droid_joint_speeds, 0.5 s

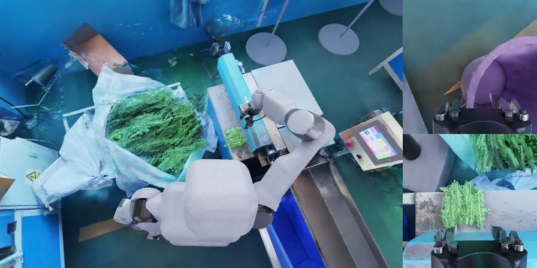R joints -113 -64 45 87 54 7 -50, 480 -249 781, -9 10 -99, 94 33 -5, 62. L joints 68 -59 73 -48 101 11 37, -127 367 213, 8 27 -96, 29 92 28, 50. Camera 26 12 1898, 33 0 -95, 2 -100 1

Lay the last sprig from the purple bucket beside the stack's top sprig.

[0.00, 0.00, 0.00, 0.00, 0.00, 0.00, 0.00, 0.29, -0.05, 0.46, 0.09, -0.97, 0.14, -0.04, 0.52, 0.43]
